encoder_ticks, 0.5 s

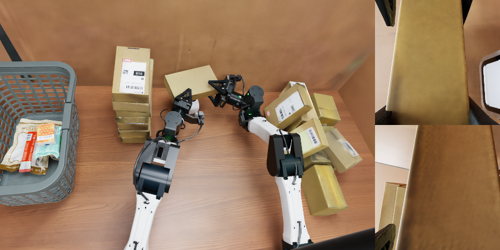R joints 5 156 118 46 -60 90, 628 -47 161, 40 91 9, 16 3 -99, 68. L joints -17 140 80 66 7 94, 601 39 149, 90 -42 13, 14 1 -99, 48. Camera -17 198 921, 52 -16 -84, -9 -99 13
2104,3823,3388,2577,1362,3072,68,1859,3640,2960,2803,2133,3112,48

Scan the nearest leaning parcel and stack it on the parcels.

2013,3693,3138,2653,1300,3026,80,1856,3612,2949,2787,2156,3119,4
